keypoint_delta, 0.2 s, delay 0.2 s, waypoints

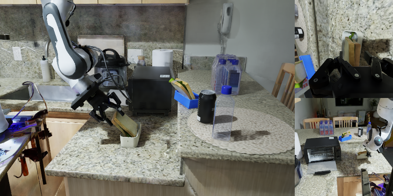R -129 413 905, 68 73 -10, -73 68 2, 62. Camera 512, 0 33 94, 100 0 0

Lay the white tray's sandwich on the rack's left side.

R503504504504495500497502497
